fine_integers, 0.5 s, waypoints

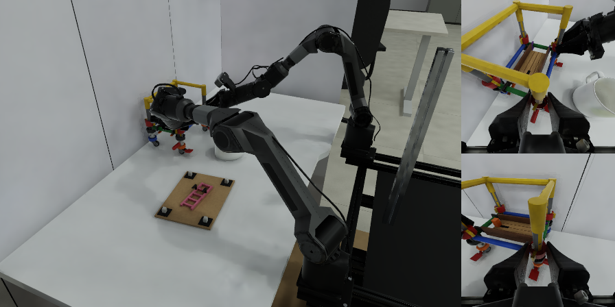R 513 -163 101, 88 24 -41, 26 -97 0, 31. L 517 11 109, 26 -69 -68, -94 -35 0, 30. Camera -31 842 643, 34 -77 -55, -91 -41 0
51269,-16322,10053,-25016,-3237,-16188,3068,51726,1064,10880,20719,-14475,9042,3012

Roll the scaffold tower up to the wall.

51170,-16389,10063,-24973,-3229,-16254,4218,51726,1073,10980,20621,-14528,8970,4512
